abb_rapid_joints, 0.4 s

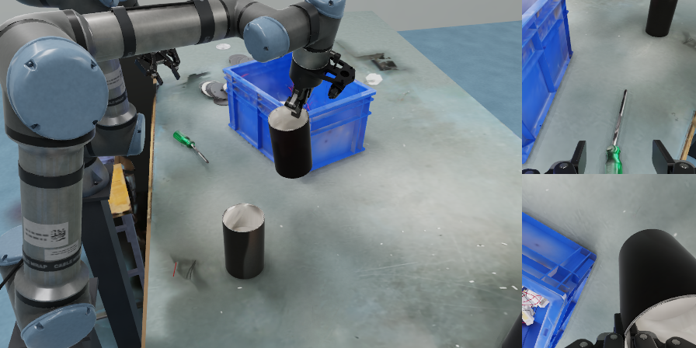R joints -64 -105 -79 -80 109 66, 588 5 312, -5 34 -94, -63 -74 -24, 6. L joints -7 -85 -115 -114 62 154, 284 438 218, 40 -66 -64, -86 -52 0, 60. Camera 337 -899 839, 14 78 -61, 98 -18 0
T_ROB_R: MoveAbsJ [-64.2,-105.1,-78.5,-79.8,109.3,65.7], vmax, fine, tool0;
T_ROB_R: g_MoveTo 6.3;
T_ROB_L: MoveAbsJ [-6.5,-84.9,-114.8,-114.2,62.0,153.5], vmax, fine, tool0;
T_ROB_L: g_MoveTo 59.9;

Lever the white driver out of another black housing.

T_ROB_R: MoveAbsJ [-64.0,-113.7,-84.3,-78.2,105.7,65.9], vmax, fine, tool0;
T_ROB_R: g_MoveTo 0.0;
T_ROB_L: MoveAbsJ [-6.5,-84.7,-114.6,-114.4,62.1,153.5], vmax, fine, tool0;
T_ROB_L: g_MoveTo 60.2;
